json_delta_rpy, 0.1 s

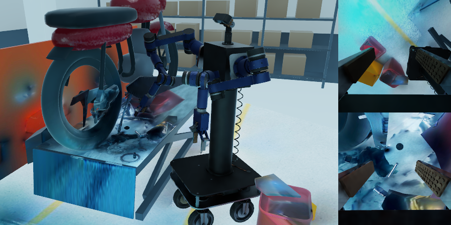R 451 -264 153, 34 -44 -83, -79 -61 0, 75. L 348 470 229, 4 -1 -100, 1 -100 1, 75. Camera 939 1675 891, -32 -88 -34, -94 34 0

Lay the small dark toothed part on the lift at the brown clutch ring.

{"right": {"position": {"x": 9.8, "y": -11.9, "z": -17.4}, "rotation": {"roll": -2.5, "pitch": -1.8, "yaw": 0.4}}}
